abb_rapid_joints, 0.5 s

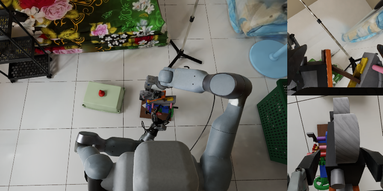R joints 55 80 -116 92 91 -26 -24, 473 -9 335, 3 21 -98, 99 -11 1, 65. L joints 35 -62 73 -93 5 5 -71, 373 -95 345, 83 -50 23, -27 -73 -63, 101. Camera 59 51 1515, 32 0 -95, 0 -100 0
T_ROB_R: MoveAbsJ [54.7,79.5,-115.5,91.9,91.0,-25.8,-23.7], vmax, fine, tool0;
T_ROB_R: g_MoveTo 64.7;
T_ROB_L: MoveAbsJ [35.0,-61.7,73.5,-92.9,5.2,4.7,-71.5], vmax, fine, tool0;
T_ROB_L: g_MoveTo 100.6;

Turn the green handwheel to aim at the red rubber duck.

T_ROB_R: MoveAbsJ [56.9,78.8,-115.8,92.7,90.8,-26.5,-25.3], vmax, fine, tool0;
T_ROB_R: g_MoveTo 66.4;
T_ROB_L: g_MoveTo 100.9;
